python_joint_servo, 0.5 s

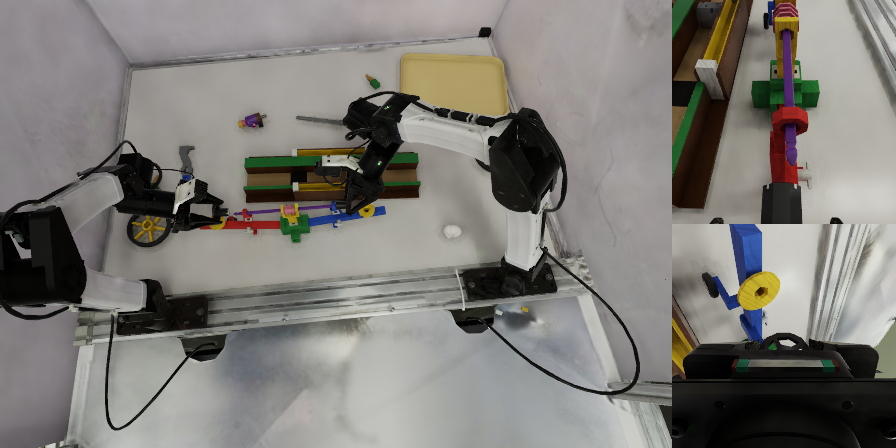R joints 45 116 89 -62 -43 -34, 192 -46 118, -47 50 -73, -83 2 56, 45. L joints -1 86 41 -50 60 94, 203 253 113, -4 -87 -50, -100 4 2, 46. Camera -145 5 885, 36 -2 -93, -9 -100 -2
right.servo_j([0.784, 2.022, 1.560, -1.083, -0.752, -0.594])
right.gripper.move(0.045)
left.servo_j([-0.015, 1.494, 0.718, -0.876, 1.053, 1.637])
left.gripper.move(0.046)

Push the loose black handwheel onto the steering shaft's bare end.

right.gripper.move(0.001)
left.servo_j([-0.016, 1.500, 0.723, -0.888, 1.058, 1.644])
left.gripper.move(0.035)
